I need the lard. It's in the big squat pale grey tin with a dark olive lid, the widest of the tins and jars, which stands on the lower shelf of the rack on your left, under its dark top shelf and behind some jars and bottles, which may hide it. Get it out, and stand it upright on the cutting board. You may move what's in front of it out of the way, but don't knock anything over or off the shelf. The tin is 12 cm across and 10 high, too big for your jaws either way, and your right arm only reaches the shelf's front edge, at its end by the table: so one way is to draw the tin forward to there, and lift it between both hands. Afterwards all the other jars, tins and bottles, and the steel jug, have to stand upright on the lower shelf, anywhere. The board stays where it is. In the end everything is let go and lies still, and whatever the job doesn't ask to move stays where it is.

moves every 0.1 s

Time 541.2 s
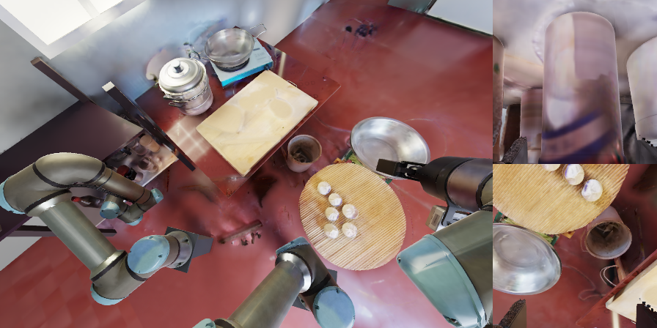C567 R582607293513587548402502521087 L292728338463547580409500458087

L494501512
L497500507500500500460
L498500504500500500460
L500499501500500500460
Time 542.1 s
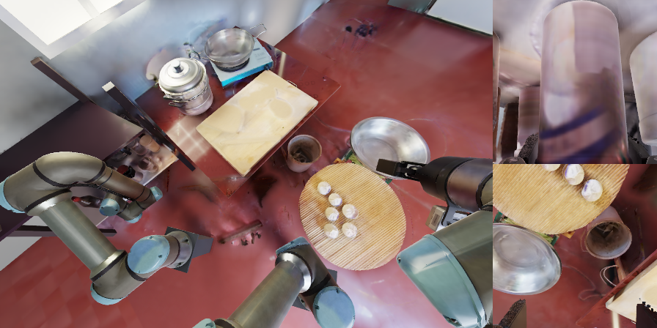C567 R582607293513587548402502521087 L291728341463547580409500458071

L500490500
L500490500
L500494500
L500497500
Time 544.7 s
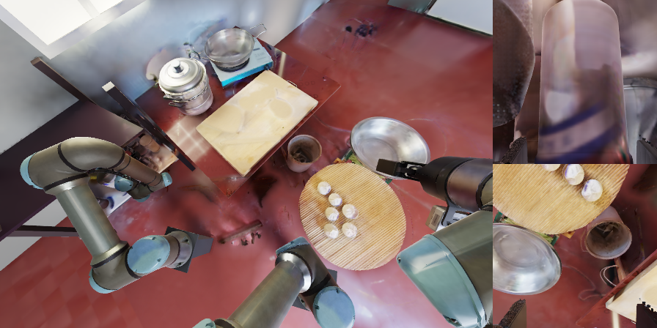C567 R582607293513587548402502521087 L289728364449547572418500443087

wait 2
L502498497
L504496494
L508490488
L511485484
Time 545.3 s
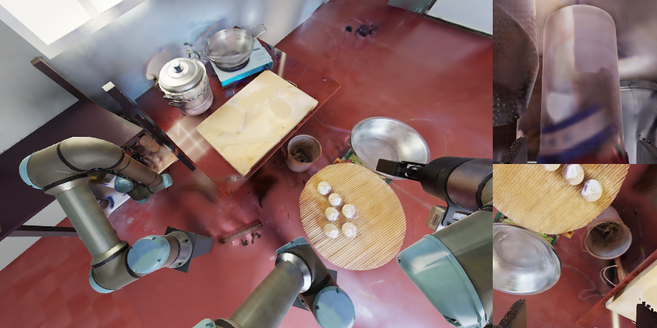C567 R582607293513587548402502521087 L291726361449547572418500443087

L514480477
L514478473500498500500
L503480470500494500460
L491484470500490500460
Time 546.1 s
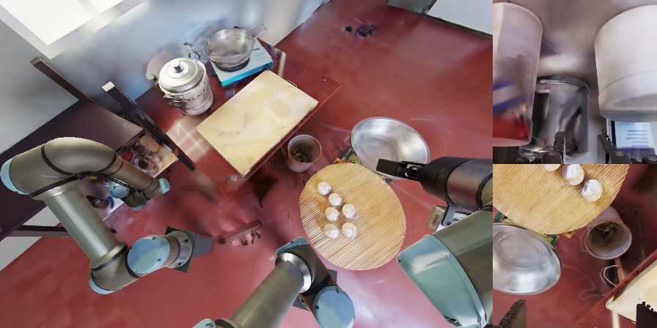C567 R582607293513587548402502521087 L279719341431549554439499421027

L439505479499474499500
L441505483500475499500
L445508491500476498500
L448510493499477497500
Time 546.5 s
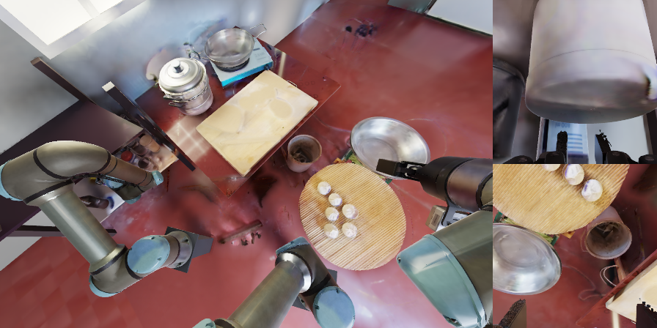C567 R582607293513587548402502521087 L258722335419551529466500406025

L456510498499480497500
L462509498499483498500
L475507499500489499500
L482504499500492499500
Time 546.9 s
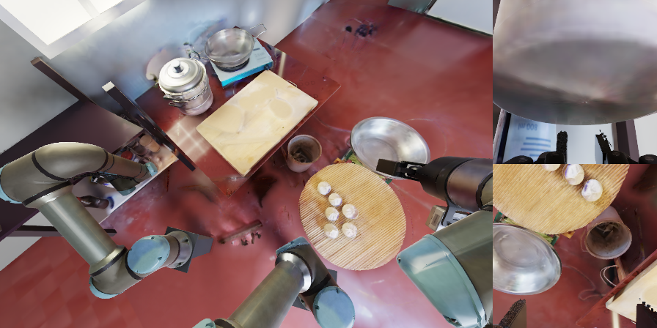C567 R582607293513587548402502521087 L246725334416553513484500401025

L492502499500497500500
L496500500
hold
hold
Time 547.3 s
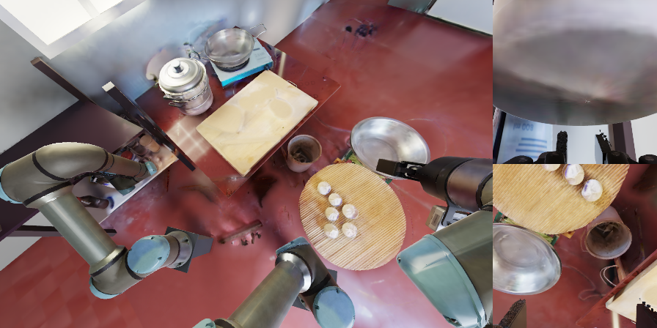C567 R582607293513587548402502521087 L244725334416553511487500401025

hold
R496501500500499500472 L497501500500500499500
R493502501500499500472 L495503500500500498500
R483505502501497500473 L488508501499500495500
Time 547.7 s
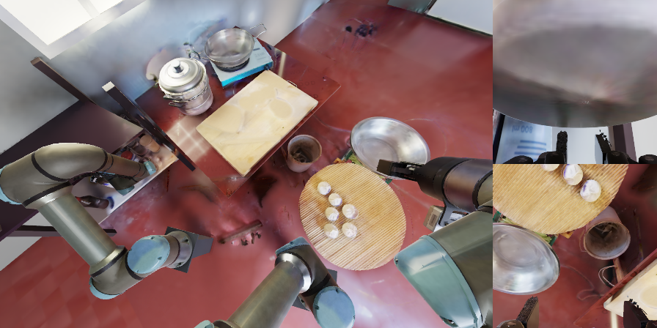C567 R581608293512587549402502520065 L243727334417555511487500401025

R477508503502496500489 L484512502499499493500
R466511503502493500500 L484511503499499494500
R460513504502492500500 L488507502500500496500
R450515506503490500500 L496503500
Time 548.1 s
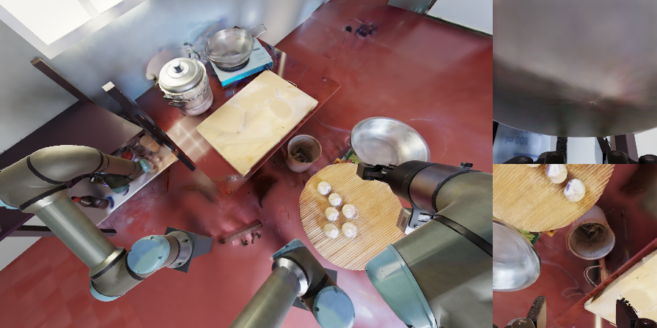C567 R568612294508585552401502512059 L238730335421560510487500401025

R444518507504489500500 L501502499
R435520507504487500500 L509501499500500499500
R430522507504486500500 L513500499500500498500
R427522507504485500500 L519499497
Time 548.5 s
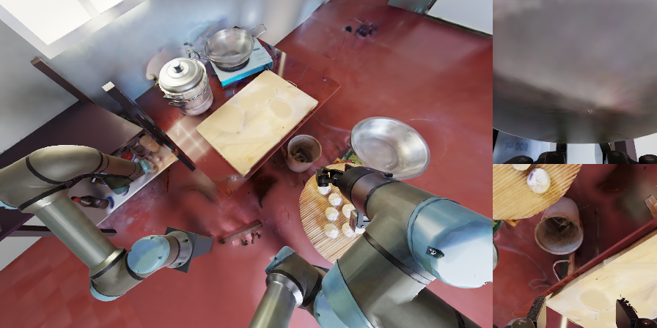C567 R545619297499582557400502495059 L241731334422561510487500401025

R428523507504485500500 L523499497
R428523507504485501500 L526499497
R428524507503486501500 L526499497
R428523507503486501500 L526499496
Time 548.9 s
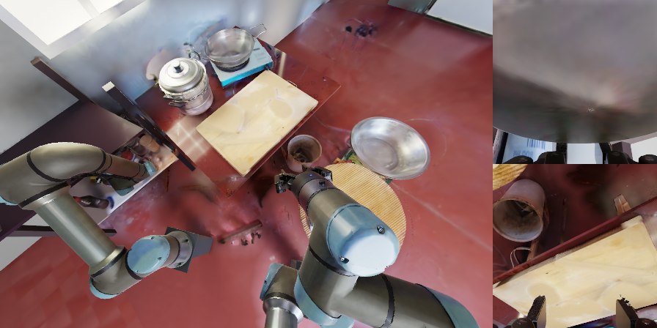C567 R522626298489580559402502479059 L249731334422562510487500401025

R428523507503486501500 L526499496
R428524507504485502500 L526499496
R428524507504486502500 L526499497
R428524507504486502500 L526499497
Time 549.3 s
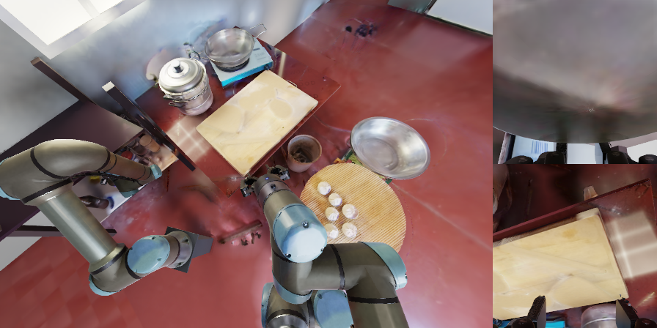C567 R492635301475576560408501460059 L260731332422562510487500401025

R428523507503486502500 L526499497
R428524507503485502500 L526499496500500498500
R428524506503486502500 L526499496
R430524505503486503500 L526499496500500496500
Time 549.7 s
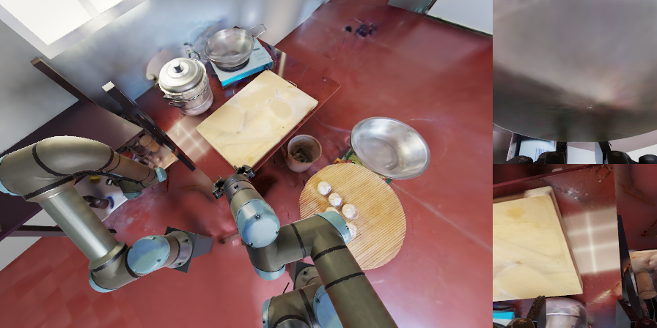C567 R466644303462573557417501444059 L269730331423563510487500401025

R432525504503487503500 L527500497499500496500
R434526501503487503500 L527499497499500496500
R435527500503488503500 L527500497499500496500
R439530497503489503500 L524499496500500497500
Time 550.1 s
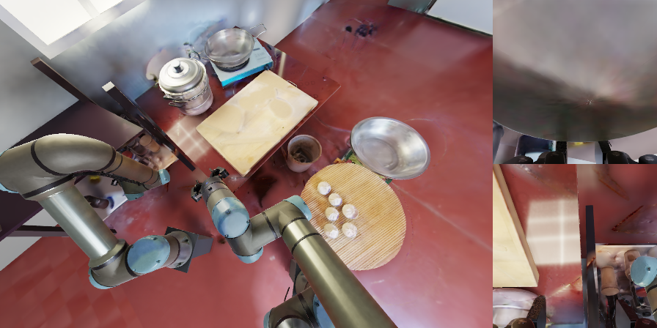C567 R442653303450569553427500431059 L279730330426567509487499401025

R440531496503490503500 L523500497500500496500
R442533493503490503500 L519500498
R444534493502491503500 L516500498500500497500
R446535491502491503500 L511499499
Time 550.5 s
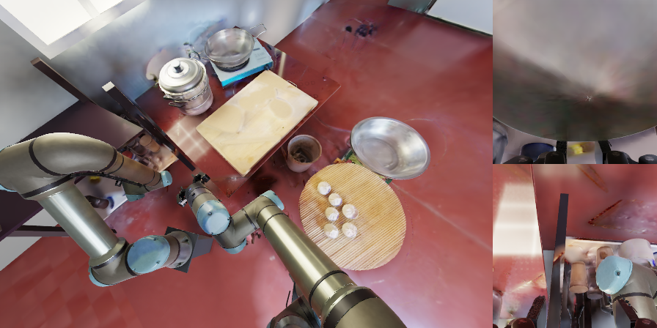C567 R423664301443565549435500424059 L285731329428569509487500401025

R446535491502492503500 L508499499
R449533491502492503500 L504500500
R452532491502492503500
R459527492502493502500
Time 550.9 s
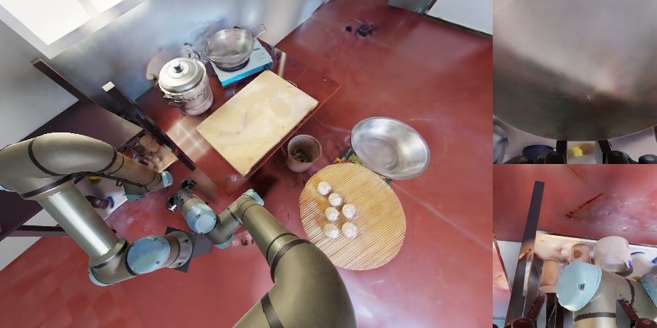C567 R403677297435562544444500417059 L286731329429570509487500401025

R464524493502494502500
R472518495501496502500
R476516496501496502500
R484511497
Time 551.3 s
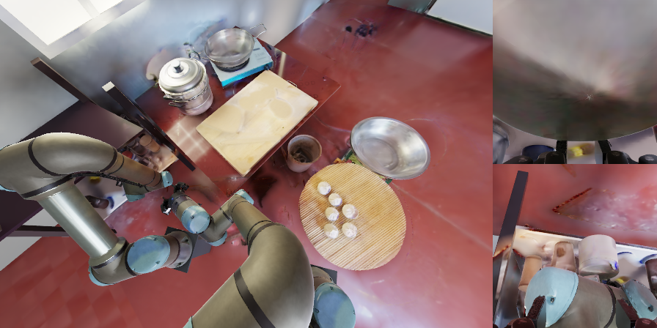C567 R394683295431560541448500414059 L286730329429570509487500401025

R488508498
R495503499
R497501500
hold
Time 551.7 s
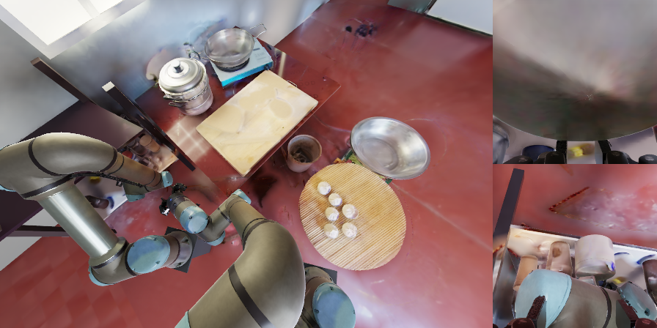C567 R391685294430559541450500414059 L286731329429570509487500401025

hold
L498499500501502500500
L496498500502503500500
L492496500506507500500
L490497501509509499500
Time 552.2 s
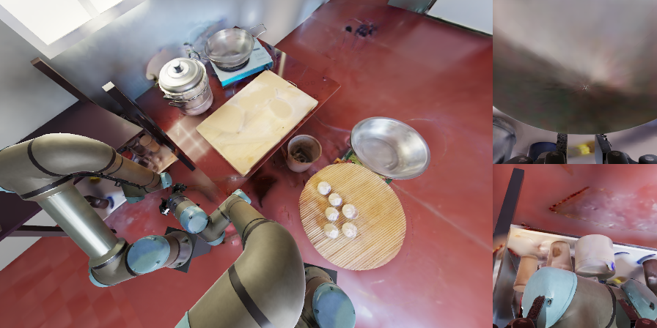C567 R391685294430559541449500414059 L286730329430570514483503401025

R495503502 L489498502514514496475
R490506504 L490499504516517494475
R477514509 L493500504518520491477
R469519513500499501500 L496502506517521488493
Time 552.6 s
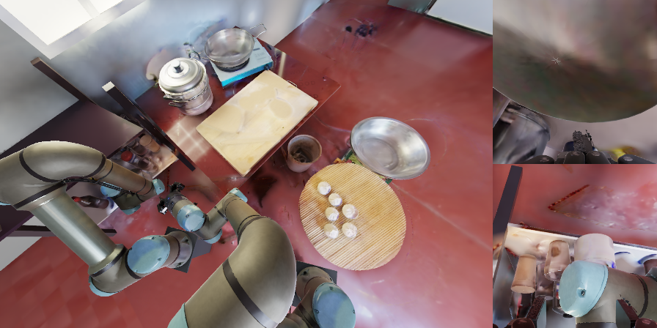C567 R385688296430559541450500414059 L282729331443569545462527411000

R454527519 L498503507516521484500
R447532523501500501500 L499503507514522482500
R439536525501500501500 L500505506511521480500
R440538525 L500505506509521479500
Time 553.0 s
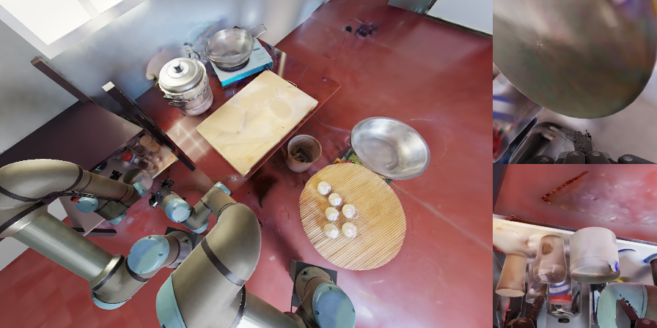C567 R366699304429557541450500413059 L283730334475568569450552431000

R442541522501500502500 L502509505504518478500
R445545519 L503511504501516477500
R450550515501500502500 L505515504497512479500
R454552512501500502500 L504515504496509480500
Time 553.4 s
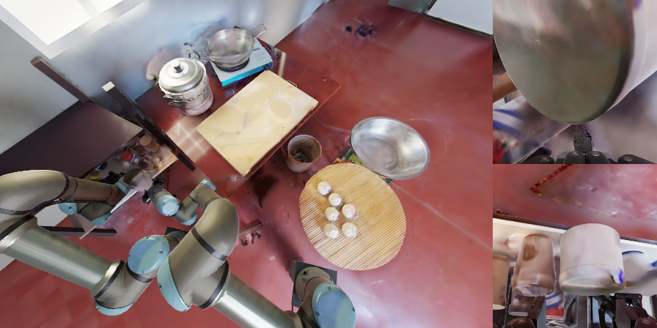C567 R346716311428555542450500413059 L285735336509569571455567441000

R462555508 L505516503494506485500
R466555506 L505516501493504487500
R471553505500500501500 L504511501495502493500
R473551504 L502508501496501495500
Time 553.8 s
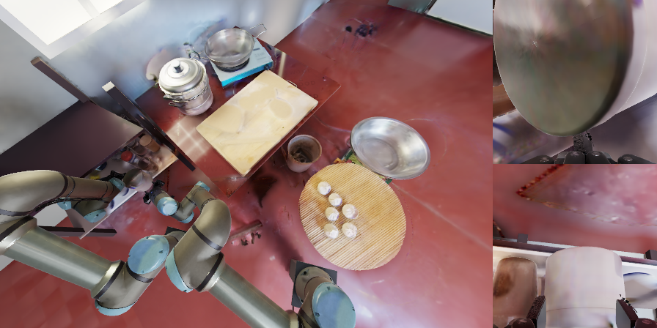C567 R333735313427553542450500414059 L287739336523572566462569438000

R479542503 L500504500
R483536503 L499503500
R489524502
R492517501
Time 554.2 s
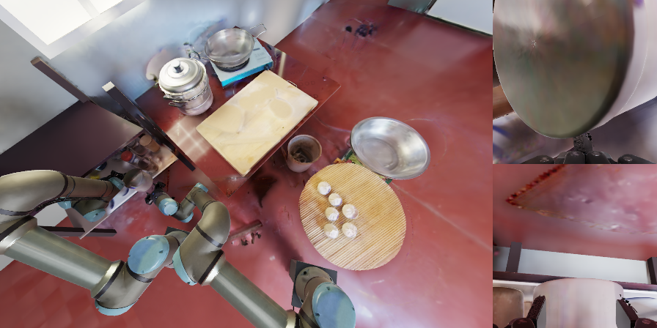C567 R327747314427553542450500414059 L287740336524572565463569437000

R497508500
R499504500
hold
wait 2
R499504501 L501500500
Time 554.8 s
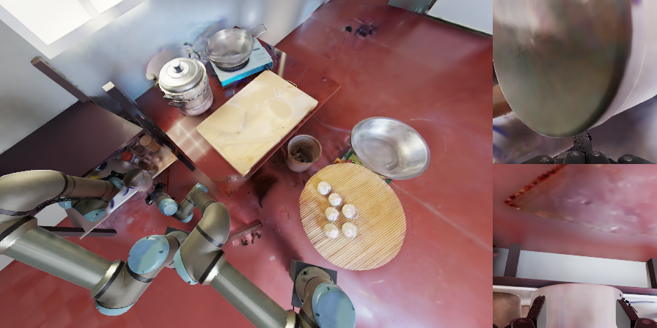C567 R327748314427553542450500414059 L287740336524572565463568437000

R497507502 L501500499
R492514506 L503501498
R488519508 L504501497
R484524510 L505501497
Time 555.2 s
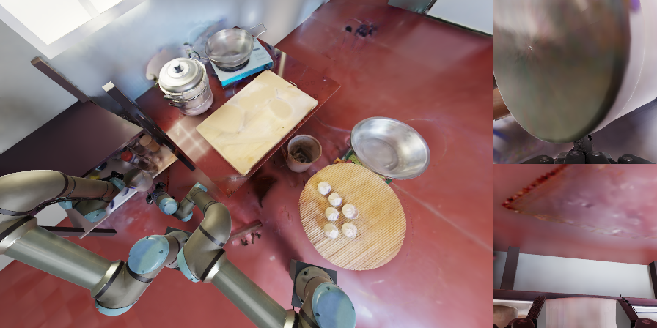C567 R324754316427553542450500414059 L288741336524572565462568437000

R483526510 L505501497
R483522510 L504501498
R484517510 L503501499
R486510508
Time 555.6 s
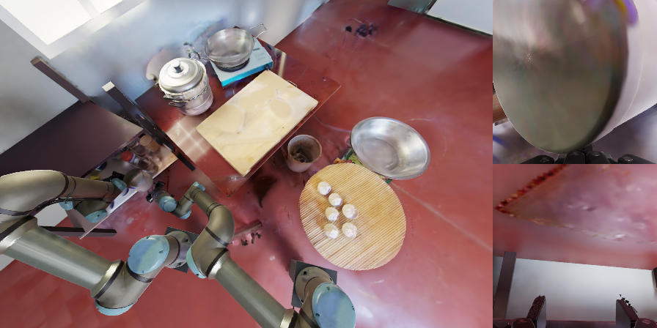C567 R318761320427553542450500414059 L289741335524572565462568437000

R488506506
R492503504
R495502503
R498499501 L501498499
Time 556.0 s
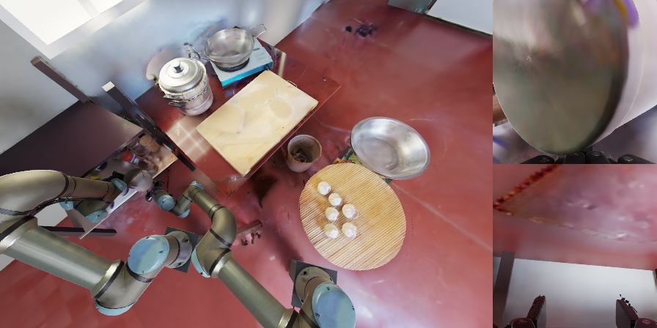C567 R315763321427553542450500414059 L289741335524572565463568437000

R499495500 L501495500
R500489500 L500489500
R498481501 L499484501
R499483501 L499485500
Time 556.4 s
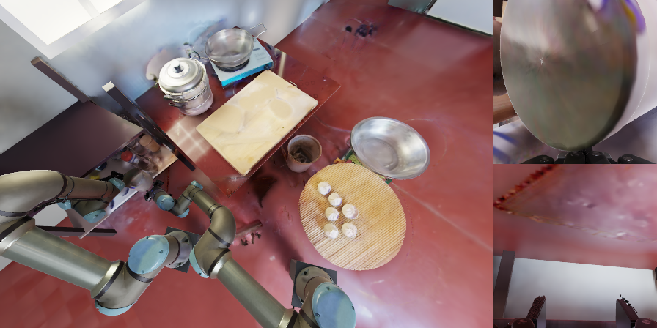C567 R315760321427554542450500414059 L289738335524572565463568437000

R498486501 L500488500
R498489501 L500494500
R498490501 L500496500
R498492501
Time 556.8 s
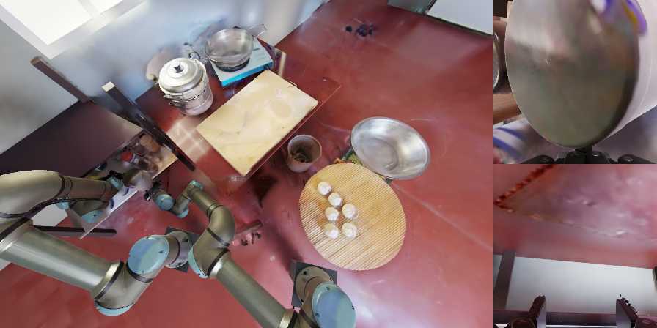C567 R315759321427554542450500414059 L289736335524572565463568437000

R498492501
R498493501
R498493501
R498494501
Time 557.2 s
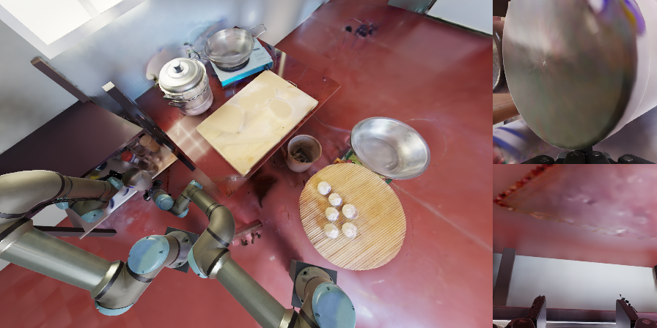C567 R315758321427554542450500414059 L289736335524572565463568437000

R499496500
R499497500
R499498500
hold
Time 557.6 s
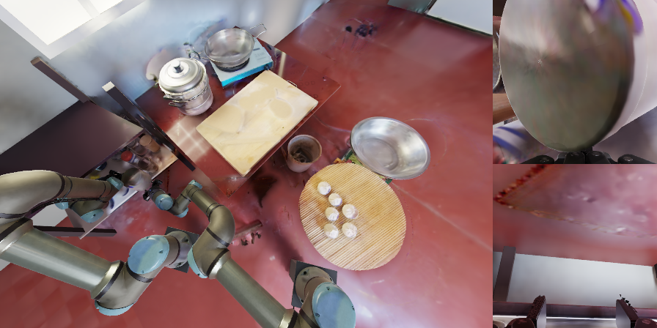C567 R315757321427554542450500414059 L289735335524572565462568437000

hold
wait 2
R502500499 L503501499
R505500498 L505501498
R511499496 L512500496
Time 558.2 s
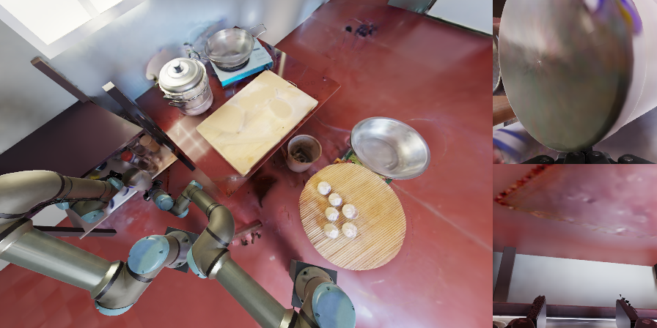C567 R316757321427554542450500414059 L290735335524572565463568437000

R515498495 L516499495
R522498493 L523498493
R526497491 L527498491
R530493490 L530494490
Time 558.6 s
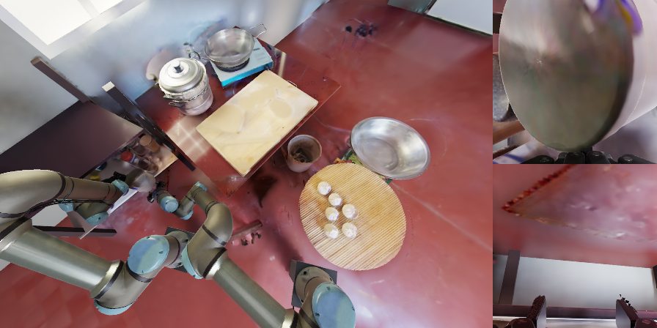C567 R323757319427554542450500414059 L297735333524572565463568437000

R530490489 L530491489
R527482490 L528483490
R525477490 L526478490
R521467491 L521468491
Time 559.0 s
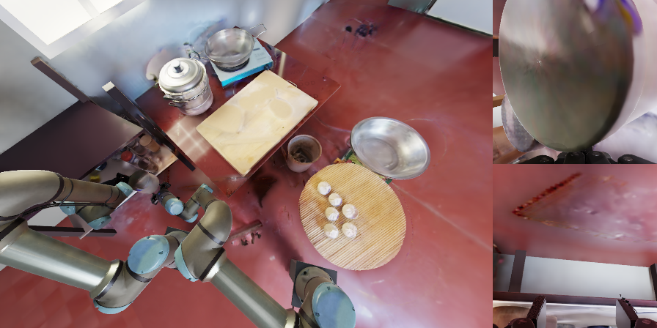C567 R334750315427554542450500414059 L308728328524572565463568437000

R518461491 L518462491
R514454493 L514455493
R513452493 L513452493
R513448494 L513449495
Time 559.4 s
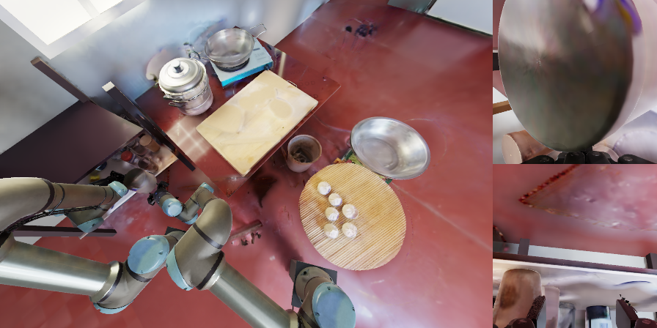C567 R339734312427554542450500414059 L313712326524572565463568437000

R514447495 L515448495
R519448498 L519448498
R522449499 L523449498
R531452502 L532452503
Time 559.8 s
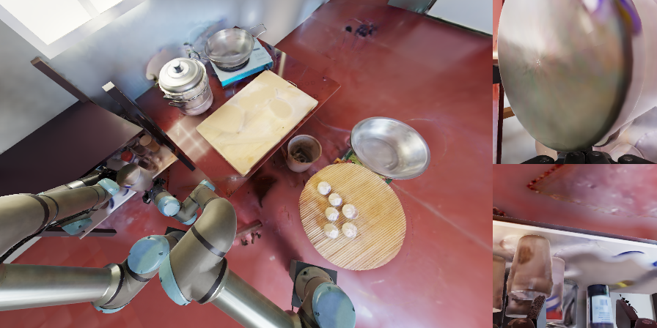C567 R345717311427553542450500414059 L319695325524572565463568437000

R536455505500501500500 L538455506500501500500
R546460509501502500500 L547461511500503500500
R549463511501503500500 L551464513500504500500
R556470514500504500500 L559470518500504500500
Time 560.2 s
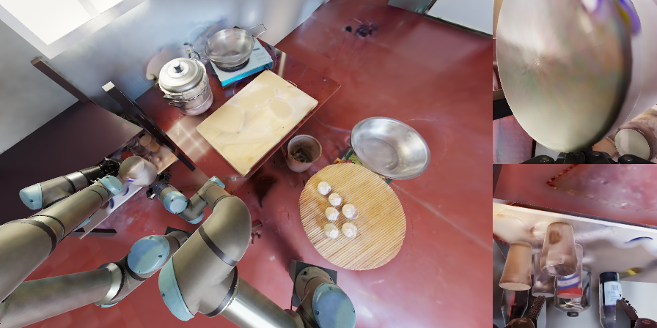C567 R363700315428553545447500415059 L337678329526572564460568439000

R559474517500504500500 L562474521500504500500
R562481520500504500500 L565481525500505499500
R562484523500504500500 L565484526500505499500
R562491526500504500500 L565490529500504500500
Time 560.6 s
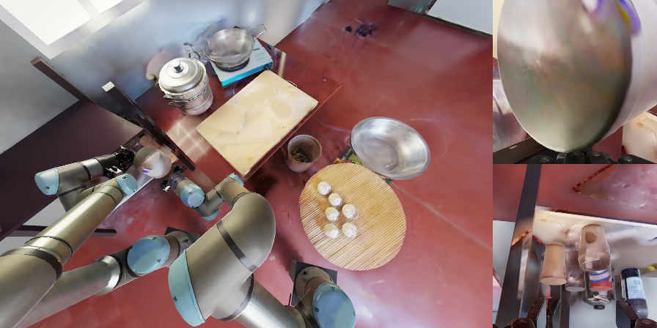C567 R382693322430553548443500418059 L357672337529572563458569441000

R563494527500504500500 L566493531500504500500
R563498529500504500500 L565498533500504500500
R563499530500504500500 L565499533500504500500
R562501531500503500500 L565500533500504500500
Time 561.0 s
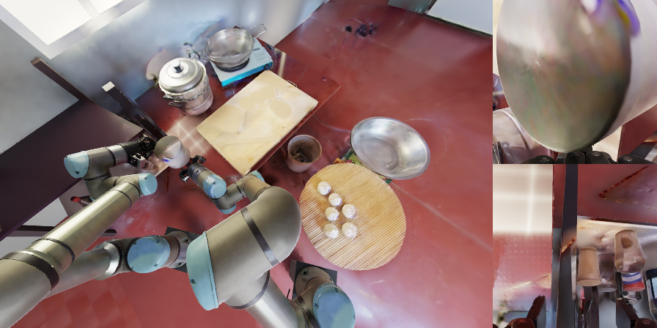C567 R404691332433553552439500421059 L381670350532572561455569443000

R562501531500503500500 L565500534500504500500
R561502530500503500500 L564500535500504500500
R560503529500504500500 L563501534500503500500
R558504529500504500500 L561502533500503500500
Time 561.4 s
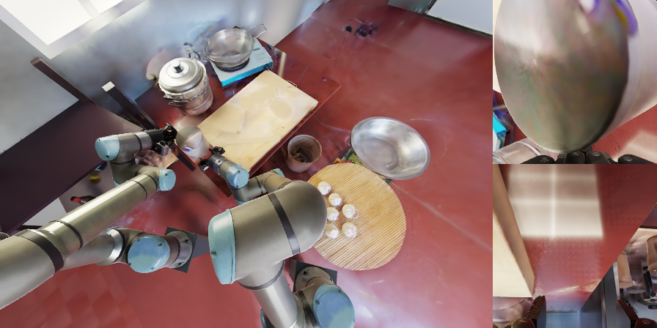C567 R426691344435553555435500424059 L404670362535572560452568445000

R557505529499503500500 L560503533500503500500
R556506529499503500500 L558504533500504500500
R555507529499503500500 L558505533500504499500
R553508528500503499500 L556506532500503499500
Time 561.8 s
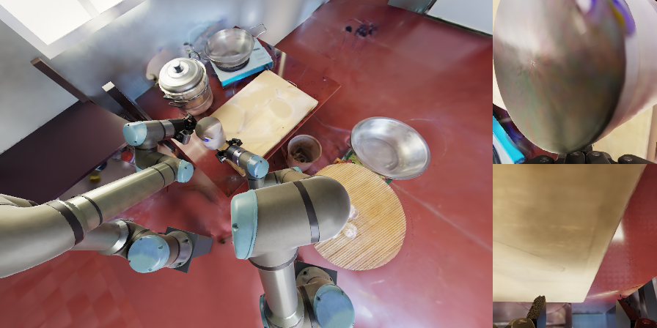C567 R449692357438553558432500427059 L427672376538572558450568447000

R551510527499502499500 L554506531500503500500
R545513523499502500500 L548509527
R540514521 L542512524500502500500
R530517515 L530517520
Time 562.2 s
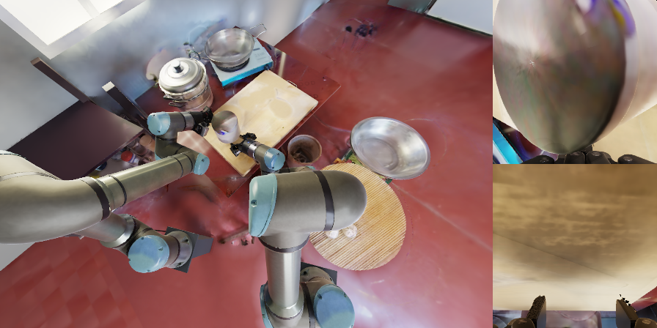C567 R465695366440553560430500429059 L444675386539572557448568449000

R523517512500501500500 L521519518
R513519506 L510521512
R508518504 L506521509
R503515501 L501517506
